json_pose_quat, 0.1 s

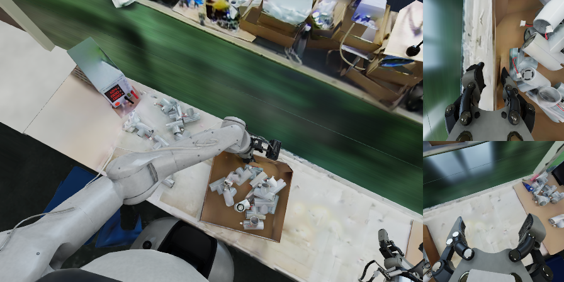R 398 -557 207, 75 -30 -59, -36 -93 1, 121. L 510 -72 54, 16 -45 -88, -98 -16 -10, 33. Camera 245 -6 916, 27 13 -95, 44 -90 0
{"right": {"position": [0.398, -0.557, 0.207], "rotation": [0.086, 0.877, -0.162, 0.444], "gripper": 0.121}, "left": {"position": [0.510, -0.072, 0.054], "rotation": [0.118, 0.731, -0.636, 0.214], "gripper": 0.033}}

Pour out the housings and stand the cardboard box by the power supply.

{"left": {"position": [0.510, -0.071, 0.049], "rotation": [0.117, 0.732, -0.636, 0.214], "gripper": 0.000}}
